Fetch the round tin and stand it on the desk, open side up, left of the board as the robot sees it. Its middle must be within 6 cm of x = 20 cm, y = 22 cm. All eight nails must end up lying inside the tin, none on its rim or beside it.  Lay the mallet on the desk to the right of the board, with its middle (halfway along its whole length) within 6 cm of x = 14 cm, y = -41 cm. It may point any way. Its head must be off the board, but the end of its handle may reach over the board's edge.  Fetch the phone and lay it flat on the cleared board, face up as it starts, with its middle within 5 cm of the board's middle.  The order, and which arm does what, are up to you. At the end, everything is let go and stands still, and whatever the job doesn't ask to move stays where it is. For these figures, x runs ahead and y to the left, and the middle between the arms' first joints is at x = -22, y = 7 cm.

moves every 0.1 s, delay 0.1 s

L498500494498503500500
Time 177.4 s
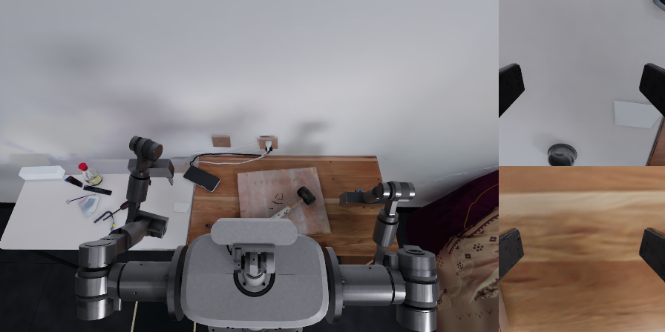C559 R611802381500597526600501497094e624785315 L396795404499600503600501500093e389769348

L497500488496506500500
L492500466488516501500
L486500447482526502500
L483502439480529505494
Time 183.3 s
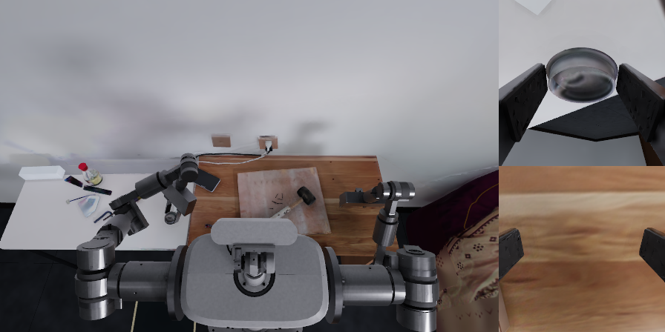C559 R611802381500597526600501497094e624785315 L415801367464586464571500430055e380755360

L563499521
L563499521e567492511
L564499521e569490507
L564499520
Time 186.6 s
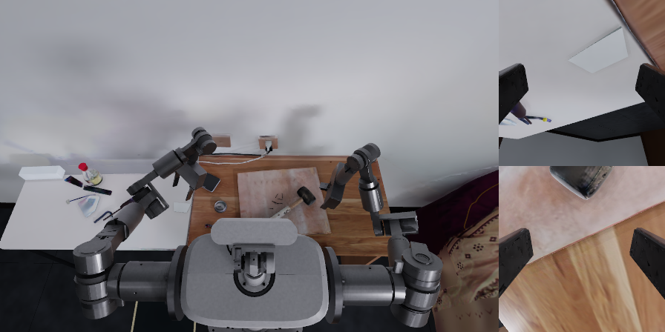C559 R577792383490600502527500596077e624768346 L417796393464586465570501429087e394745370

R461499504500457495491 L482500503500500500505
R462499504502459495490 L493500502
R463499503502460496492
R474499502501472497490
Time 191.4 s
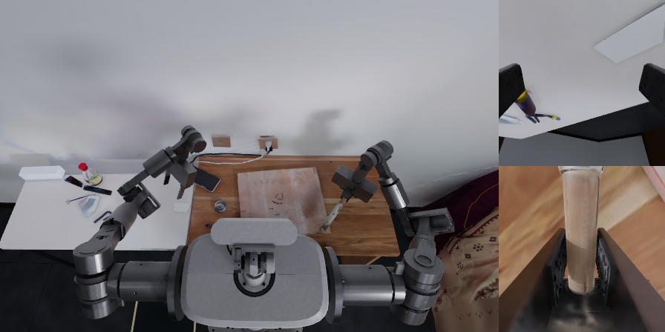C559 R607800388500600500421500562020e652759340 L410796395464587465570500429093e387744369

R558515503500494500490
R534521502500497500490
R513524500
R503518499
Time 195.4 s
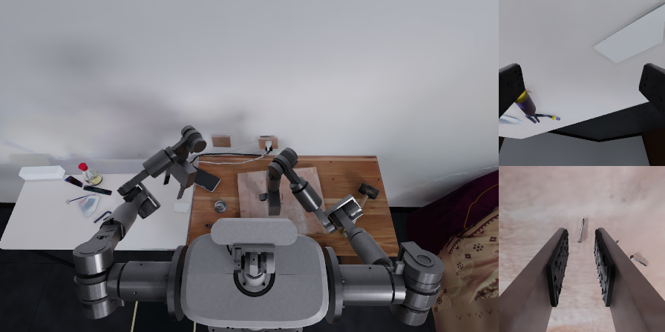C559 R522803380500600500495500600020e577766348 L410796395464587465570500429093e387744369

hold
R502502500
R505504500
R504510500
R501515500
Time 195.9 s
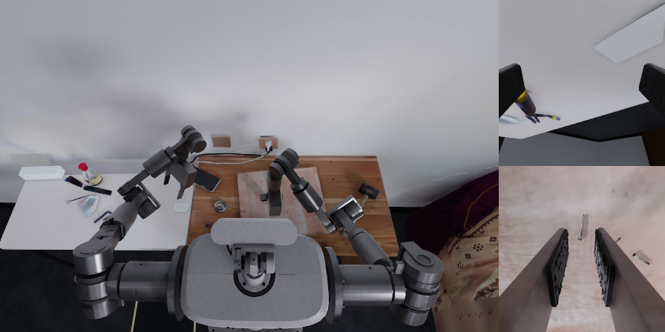C559 R523804380500600500495500600020e578767347 L410796395464587465570500429093e387744369

R500511499
R500507499
R500503500
hold
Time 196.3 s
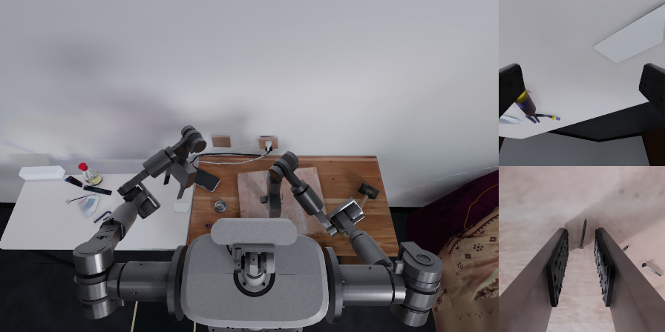C559 R523808379500600500495500600020e579768346 L410796395464587465570500429093e387744369

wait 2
R500501500
R500502500
R500502500
R500502500
R500502500
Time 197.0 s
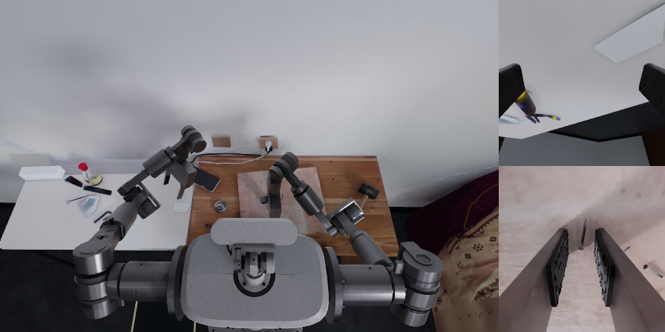C559 R523809380500600500495500600020e579769346 L410796395464587465570500429093e387744369

R500502500
R500500500
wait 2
R500499500
R500498500
hold
R500500500500500500481
R501500500500500500481
R501493500
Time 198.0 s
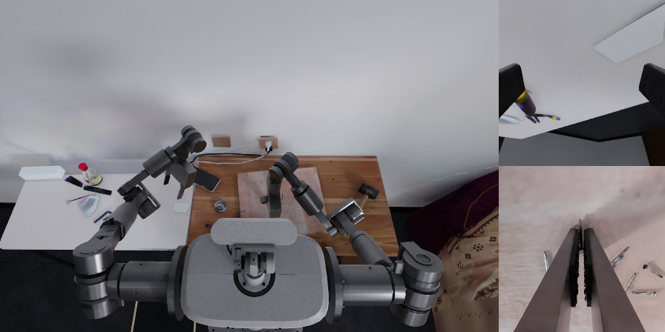C559 R523809380500600500495500600003e579769346 L410796395464587465570500429093e387744369

R500487500
R499485500
R500484500
R500491500
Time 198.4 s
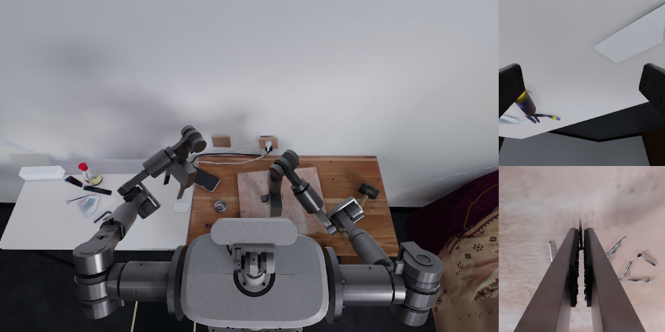C559 R524804379501600500495500600003e579767347 L410796395464587465570500429093e387744369

R499498500
hold
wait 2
R493500501500500501498
R486500501501501502498
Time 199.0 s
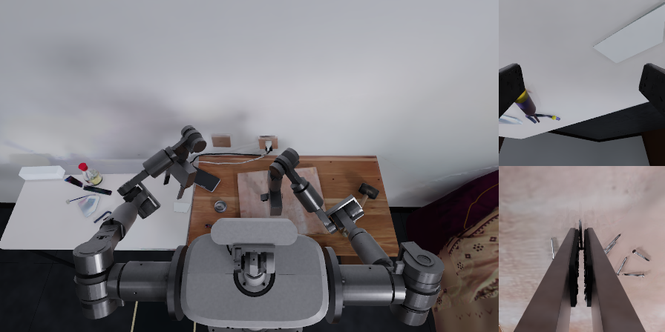C559 R523803380500600500495500600003e577766348 L410796395464587465570500429093e387744369

R462500503502502506498
R441500504503502509498
R432499504504502510498
R428499504504502510498
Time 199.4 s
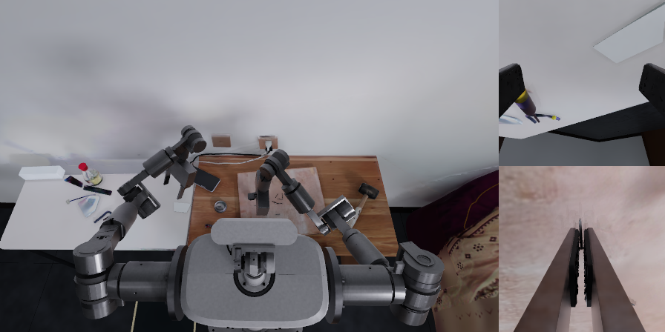C559 R504803381490599504498496600003e569764346 L410796395464587465570500429093e387744369

R428499504504503510498
R429499504504503510498e472487495
R444505503503501508498e482490497
R459511502503501506498
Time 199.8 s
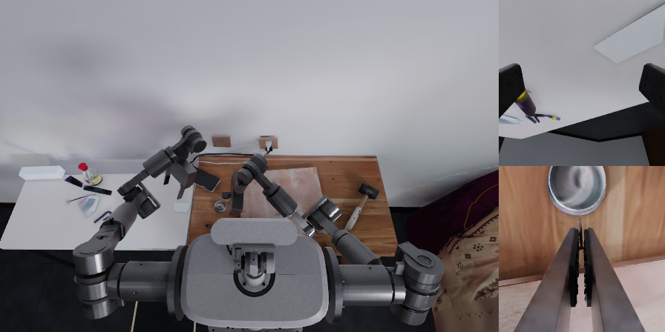C559 R474803383476596511504490599003e556760342 L410796395464587465570500429093e387744369

R479511501502501503498
R495509500
R499504500
Re503499504
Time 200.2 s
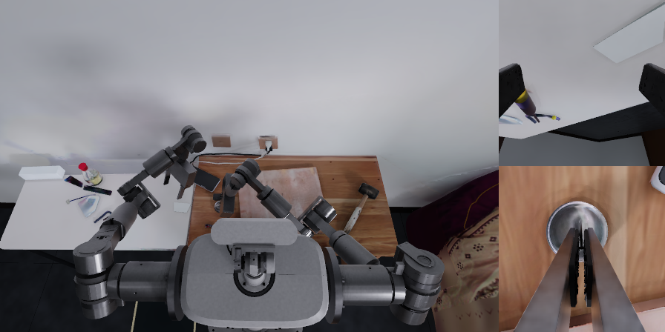C559 R466807384472595513505488599003e553759341 L410796395464587465570500429093e387744369

Re503499504
hold
hold
hold
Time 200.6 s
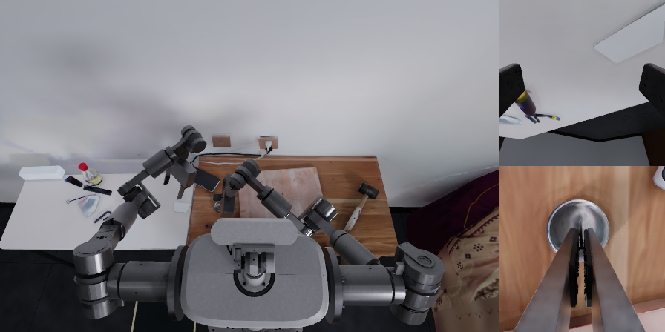C559 R466807384472595513505488599003e553759341 L410796395464587465570500429093e387744369

R500500500500500500514
R500499500500500500512
R501490500
R502481500
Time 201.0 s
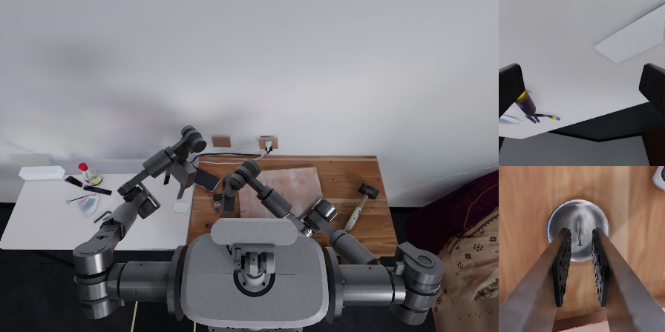C559 R466807384473595513505488599015e554759342 L410796395464587465570500429093e387744369

R520479497499499498500
R538479494498498495500e520498517
R555489491497497493500e530504517
R567498490497496491500
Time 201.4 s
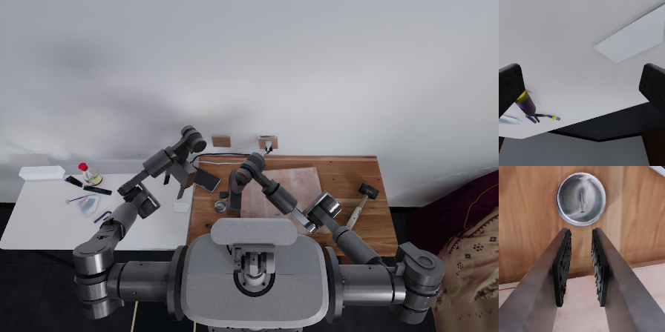C559 R478798382477597510502490599015e559758346 L410796395464587465570500429093e387744369

R571501489497496490500
R572501489496496490500
R572501489496496490500
R570500488497496491500
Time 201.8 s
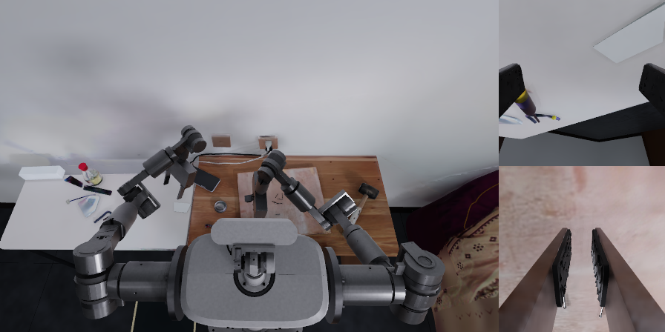C559 R508798376491600504494496600015e574762350 L410796395464587465570500429093e387744369

R555504491498497493500
R539508495499498495500
R519510497
R505512499
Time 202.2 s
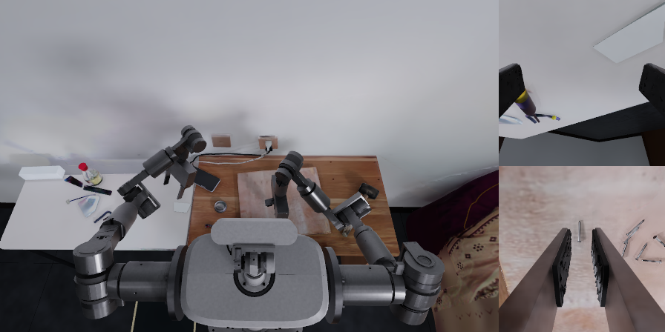C559 R528800373500600501490499600015e586766351 L410796395464587465570500429093e387744369

R501508500
hold
hold
hold
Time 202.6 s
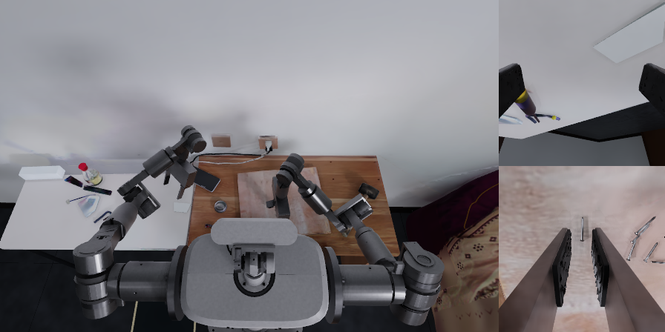C559 R529802372500600501490499599015e588767350 L410796395464587465570500429093e387744369

R502502501
R504505501
R502511501
R501517500
R501513499
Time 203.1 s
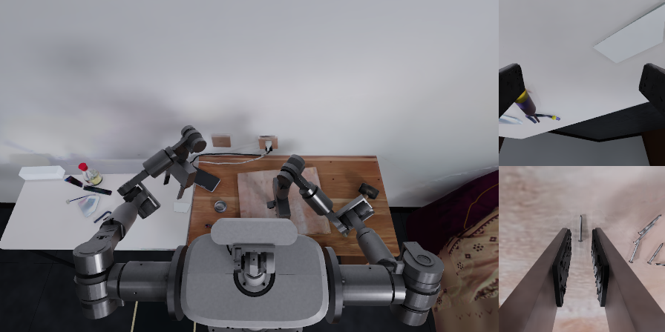C559 R530806373500600501490499599015e589768349 L410796395464587465570500429093e387744369

R500507500
R500504500500500499485
R500501500500500499485
hold
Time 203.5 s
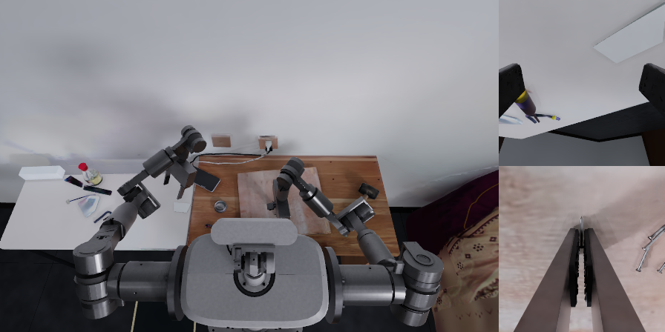C559 R530809373500600501490499599003e590770347 L410796395464587465570500429093e387744369

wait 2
R500494500
R500487500
R500485500
R500485500
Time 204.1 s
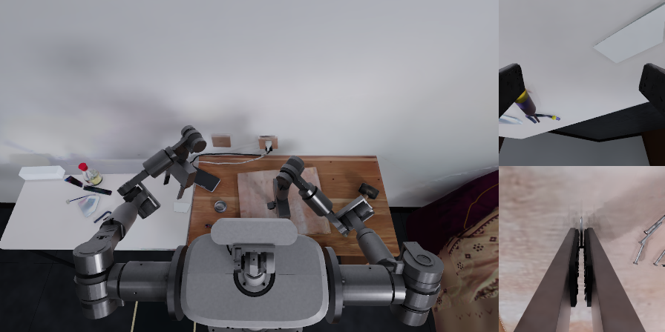C559 R531806373501600501490500599003e589769348 L410796395464587465570500429093e387744369

R500491500
R499498500
hold
hold
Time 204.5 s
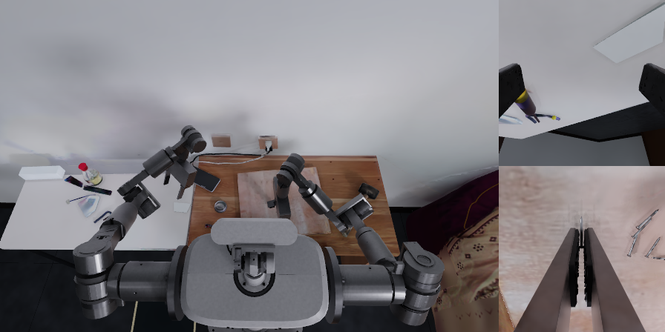C559 R530803373501600501490499599003e588767350 L410796395464587465570500429093e387744369

hold
R494499501500501501498
R488499502500501502498
R467500504501502505498
R448500506502503507498
R438499507503503508498
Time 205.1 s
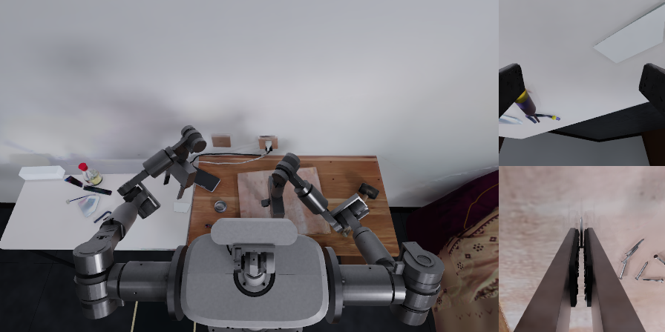C559 R520803374496600502492498600003e582766349 L410796395464587465570500429093e387744369

R434499507503503509498
R433499507503503509498
R433499507503504509498
R434500507503504508498
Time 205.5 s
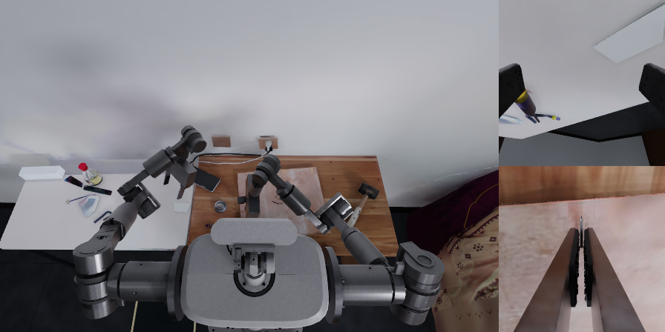C559 R492803378483598507499493600003e567763347 L410796395464587465570500429093e387744369

R435500507503503508498
R450505505502502507498
R465512503502502504498
R484511502
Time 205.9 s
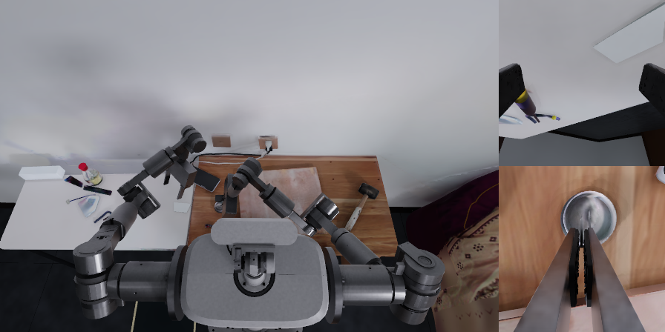C559 R468804381473595512504489599003e555759343 L410796395464587465570500429093e387744369

R496507500
R500504500e504500504
Re504499504
hold
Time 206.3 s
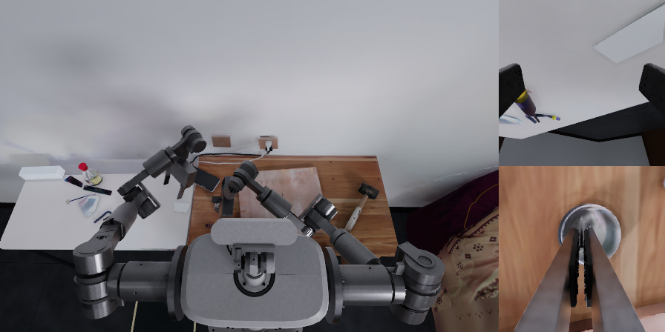C559 R465807381472595513505488599003e554759342 L410796395464587465570500429093e387744369

hold
hold
R500499500500500501514
R500499500500500501512
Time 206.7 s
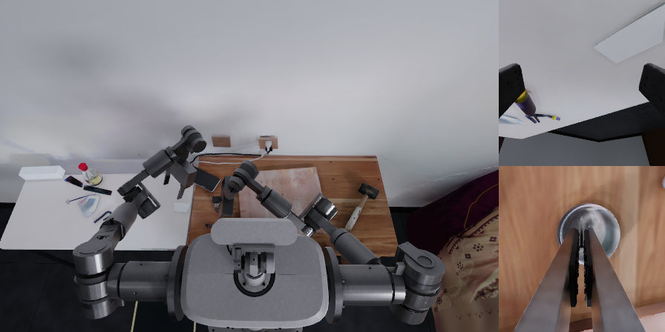C559 R465807381472595513505488599007e554759343 L410796395464587465570500429093e387744369

R500491500
R501483500
R516479505499510498500
R531477508498520496500
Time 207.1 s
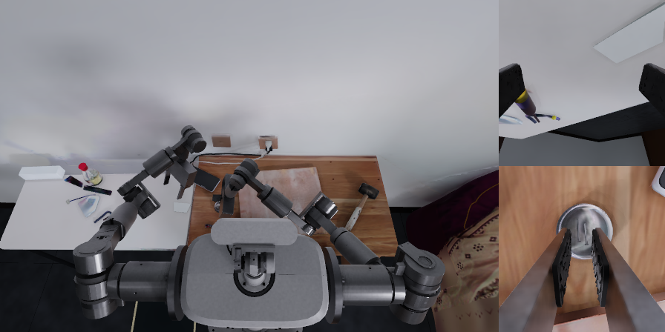C559 R467803382473595513508489599015e555758344 L410796395464587465570500429093e387744369

R548487512496530495500
R561497515495538494500
R565500515494540495500
R566501515493540496500e523506508
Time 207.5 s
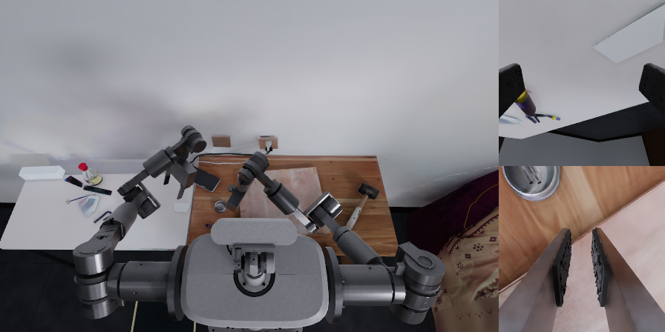C559 R488798387488598517554492584015e559758346 L410796395464587465570500429093e387744369

R566501515492540497500e525505509
R566501516492540498500
R564500515492540499500
R563500514492539500500
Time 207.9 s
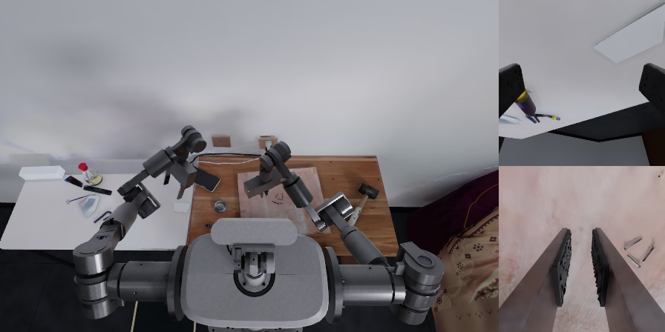C559 R517798393500600508593497537015e568761349 L410796395464587465570500429093e387744369

R546504511494528501500
R530509507496518501500
R515511503499509501500
R504511500
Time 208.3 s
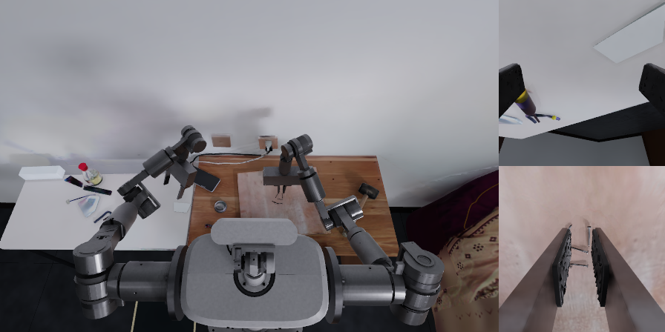C559 R534800397500600500600500500015e575763349 L410796395464587465570500429093e387744369

R501506500
hold
hold
hold
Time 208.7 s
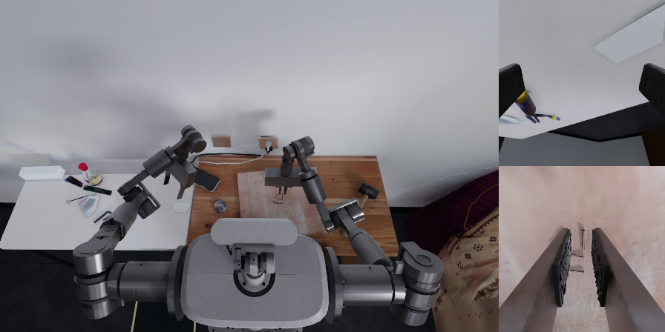C559 R535802397500600500600500499015e577765348 L410796395464587465570500429093e387744369

R501503500
R501506500
R501511500
R500516500
R500513499
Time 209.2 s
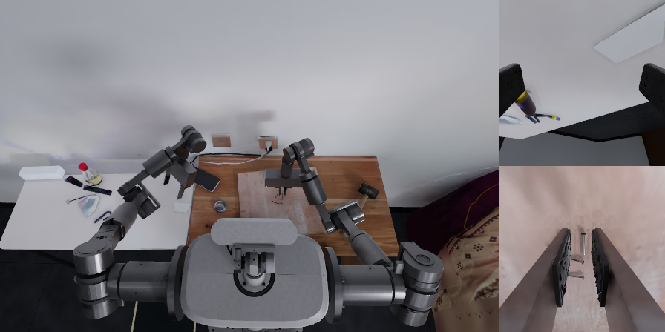C559 R535806397500600500600500499015e577766347 L410796395464587465570500429093e387744369

R501508499
R501504500500500500485
R500501500500500500485e504499503
Re504498504
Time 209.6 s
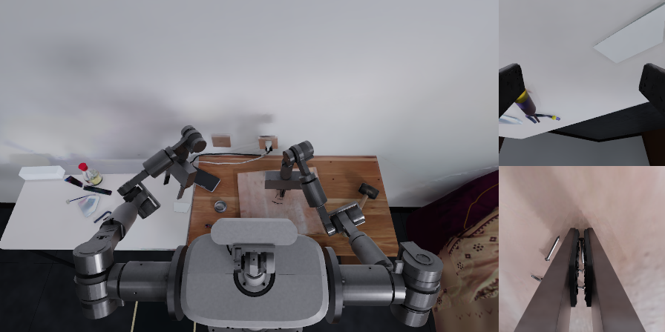C559 R535809397500600500600500499003e578768346 L410796395464587465570500429093e387744369

hold
hold
R501494501
R500487500
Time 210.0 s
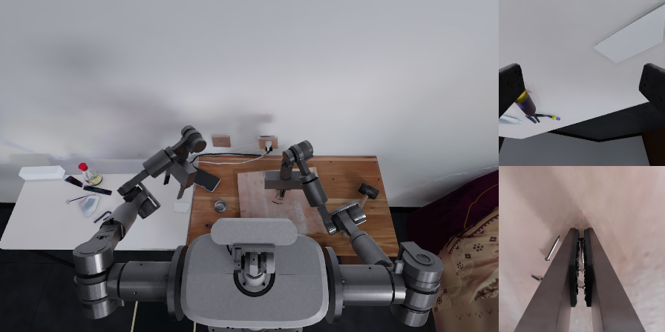C559 R535809397500600500600500499003e579767347 L410796395464587465570500429093e387744369

R500485500
R500485501
R500491500
R500497500
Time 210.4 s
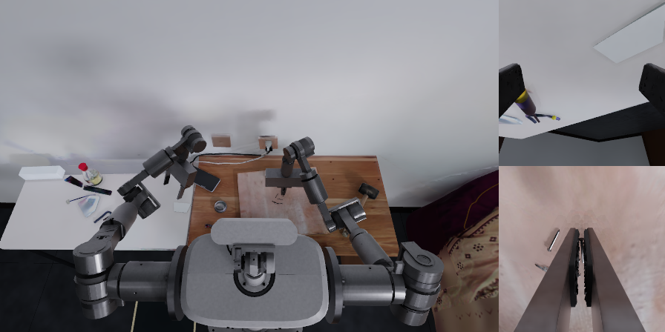C559 R536803397501600500600499499003e578765349 L410796395464587465570500429093e387744369

hold
hold
R493500499501497500498
R485500498502493500498
R462500494505483501498
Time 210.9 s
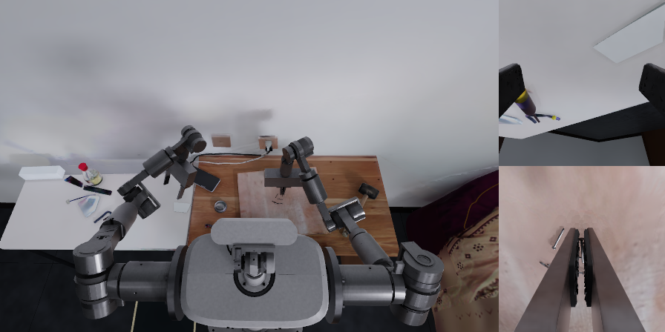C559 R534803397501600501600499501003e577765348 L410796395464587465570500429093e387744369

R442500491508474502498
R432499490509470503498
R429499490509469504498
R428499489508469505498
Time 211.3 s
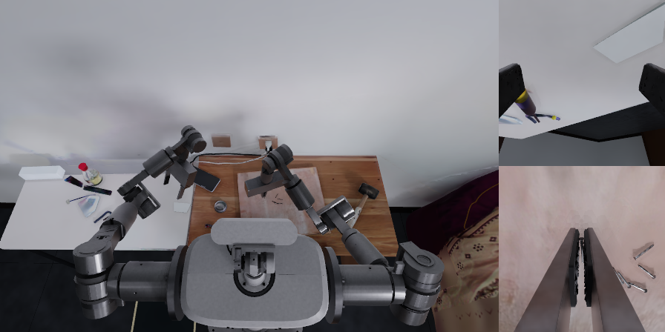C559 R509803394494599512592500540003e568763346 L410796395464587465570500429093e387744369

R429499488508469506498
R429499488507469507498e482489501
R429500488506469508498e482486502
R445506492504476507498
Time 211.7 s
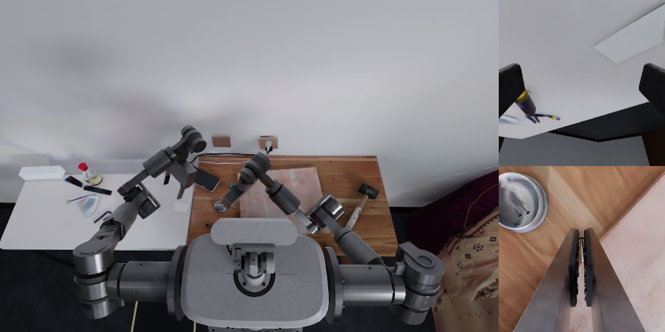C559 R478803389478596516562501578003e559760345 L410796395464587465570500429093e387744369

R459512493502483505498
R479511496501491502498
R495508499
R499504499
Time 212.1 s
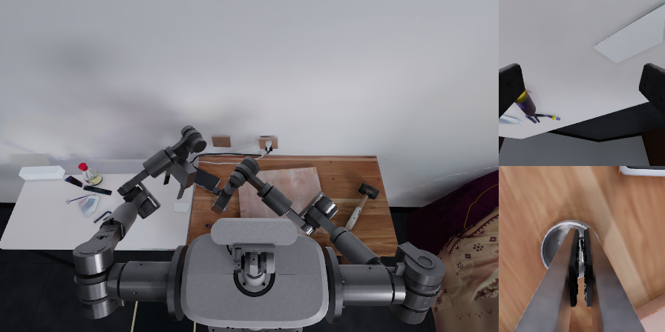C559 R463807387469594514544501590003e554757344 L410796395464587465570500429093e387744369

R500501500
hold
hold
R500500500500500500514
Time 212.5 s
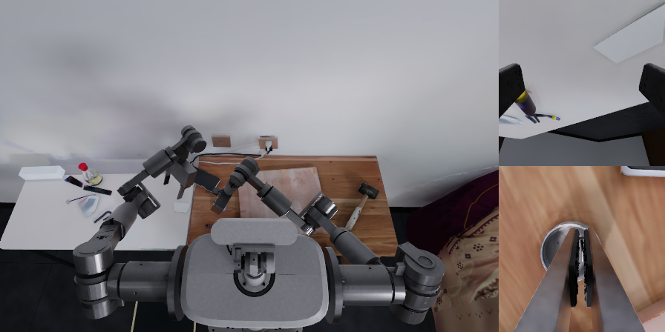C559 R463807387469594514544501590003e554757344 L410796395464587465570500429093e387744369

R500499500500500500509
R501491500
R502484500
R516479500499497498500
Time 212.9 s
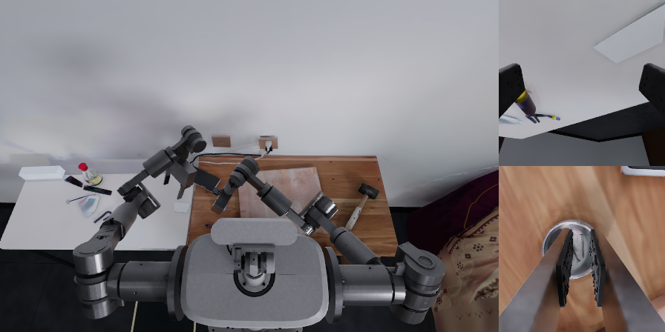C559 R464805387469594514544501590013e555757345 L410796395464587465570500429093e387744369

R531476500499495496500
R550486501498493494500
R563497500497491492500
R568501501498491491500
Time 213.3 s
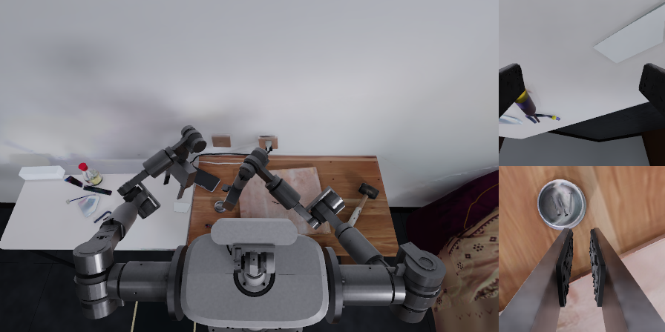C559 R480798386475596508535501594013e562756350 L410796395464587465570500429093e387744369

R569501501498490491500
R569501501498490491500
R568500501498491490500
R567500500499491490500
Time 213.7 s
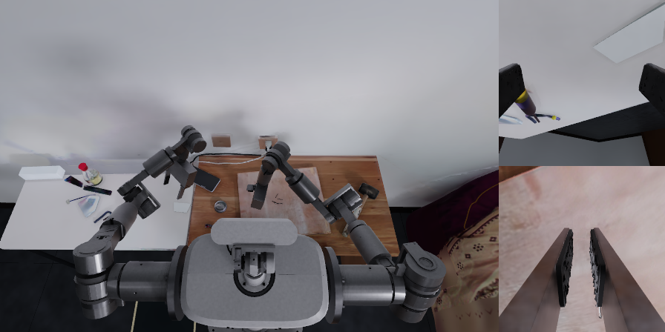C559 R509798386488599502520500598013e578759355 L410796395464587465570500429093e387744369

R566500501499491491500e534507501
R548505501499493494500e523510496
R531509500500496496500
R516510500
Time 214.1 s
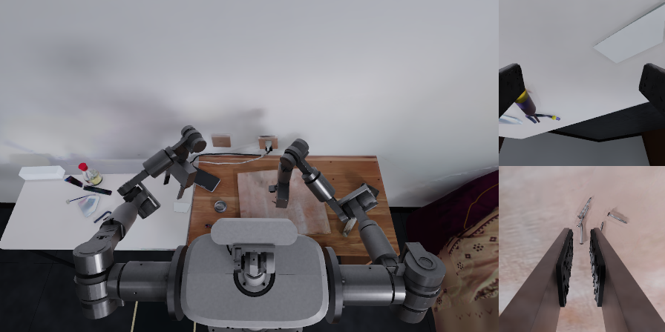C559 R533800386499600500507500600013e591761356 L410796395464587465570500429093e387744369

R504511500
R501506500
R500501499e497504496
Re496503496
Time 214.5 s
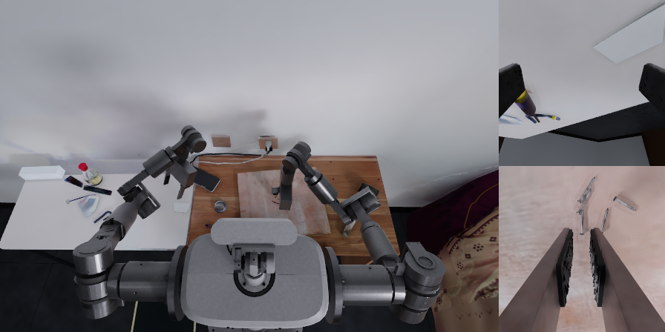C559 R535802386500600500507500600013e593763355 L410796395464587465570500429093e387744369

hold
hold
hold
R500503500500496500500
R500506499500492500500
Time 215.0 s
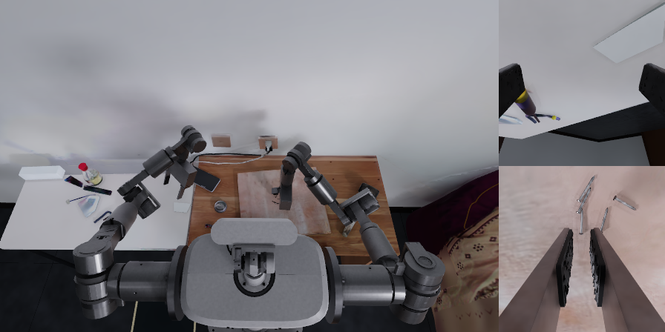C559 R535803386500600500505499600013e593763354 L410796395464587465570500429093e387744369

R500511499500495500500
R500516500
R500513500e498509490
R500508499e496508491
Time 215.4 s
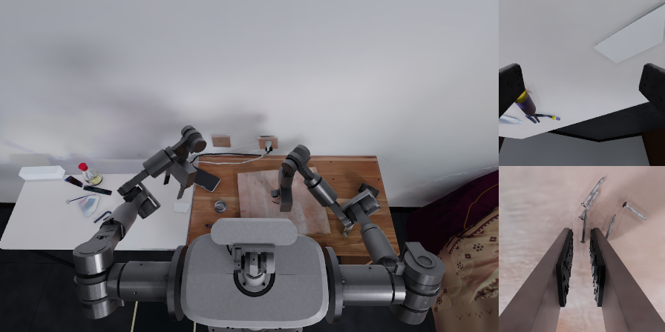C559 R535807386500600501499499600013e594765353 L410796395464587465570500429093e387744369

R500504499500501500488
R500501500500500500488
hold
hold
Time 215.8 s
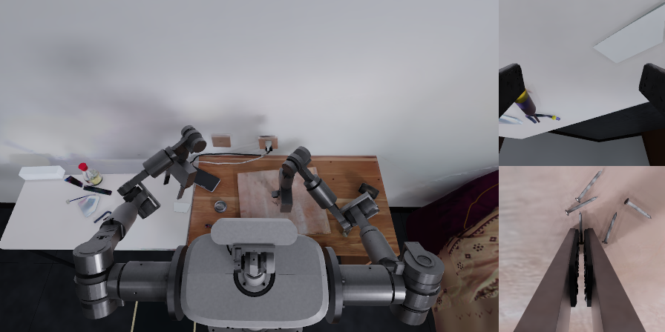C559 R535809386500600501500499600003e593767351 L410796395464587465570500429093e387744369

hold
R500493500
R500487500
R500485500
